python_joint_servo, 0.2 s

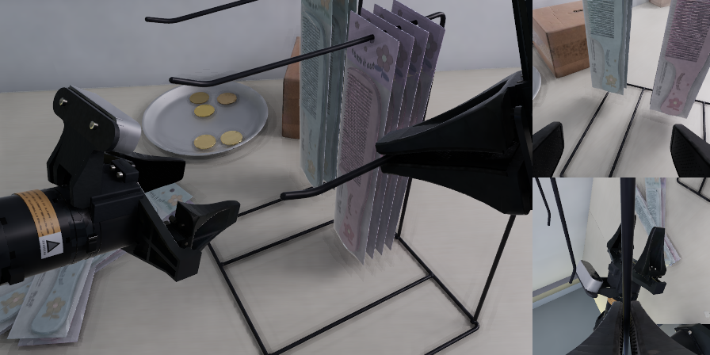R joints 7 51 -38 60 48 29, 197 -105 283, 43 78 -46, -43 -27 -86, 4. L joints -36 90 -28 20 -36 -13, 299 41 152, 63 -67 -39, -72 -69 2, 73. Camera 5 -34 450, 72 3 -69, 0 -100 -4
right.servo_j([0.125, 0.883, -0.662, 1.056, 0.838, 0.501])
right.gripper.move(0.004)
left.servo_j([-0.635, 1.577, -0.488, 0.342, -0.627, -0.228])
left.gripper.move(0.073)

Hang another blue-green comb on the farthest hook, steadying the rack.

right.gripper.move(0.000)
left.servo_j([-0.570, 1.513, -0.467, 0.313, -0.454, -0.249])
left.gripper.move(0.074)
